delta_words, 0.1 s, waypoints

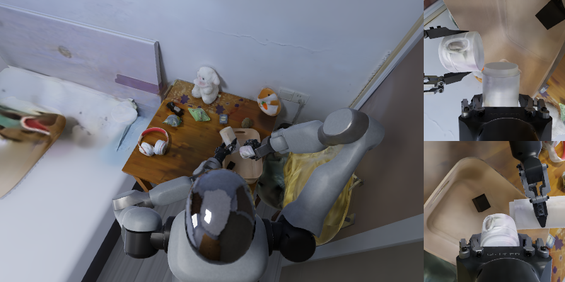R 173 1118 577, -38 88 30, -45 -46 77, 65. L 93 1106 636, 46 28 84, -71 69 16, 66. Camera 1271, -1 87 50, 100 1 0

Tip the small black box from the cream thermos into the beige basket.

R left 14 up 23 away 5 tipnear 1 cw 4 tipleft 1 close 41 L left 15 up 12 away 4 tipnear 8 ccw 2 tipright 10 close 41
